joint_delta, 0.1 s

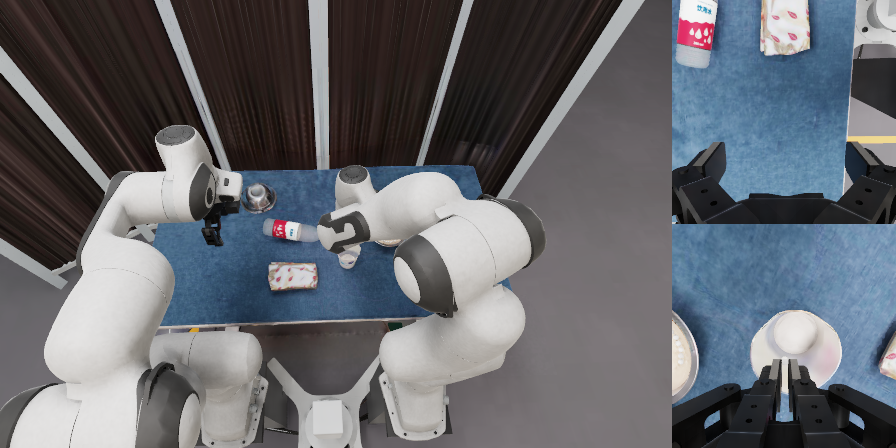R joints 4 -2 18 -152 -1 149 130, 391 -93 124, 0 -2 -100, -47 88 -2, 5. L joints 1 -40 0 -153 0 112 46, 333 252 318, -1 0 -100, -100 0 1, 85. Camera -171 -18 1139, 52 -3 -85, -4 -100 1

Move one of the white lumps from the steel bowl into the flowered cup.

R507485505486528504477495
